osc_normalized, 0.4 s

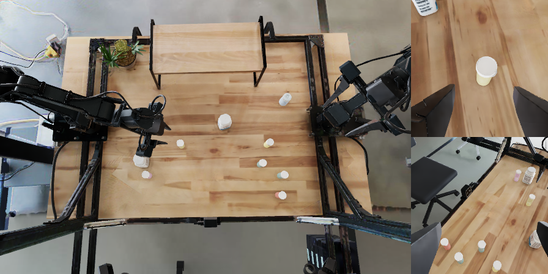R -100 -297 418, -44 70 -56, 85 53 0, 80. L -66 152 113, -15 -63 -76, -98 22 1, 48. Camera -261 15 983, 21 0 -98, -2 -100 0

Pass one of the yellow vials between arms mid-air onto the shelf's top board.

[0.200, 0.415, -0.195, 0.044, 0.018, -0.418, -1.00, -0.081, -0.210, -0.271, 0.001, 0.000, -0.002, -0.18]
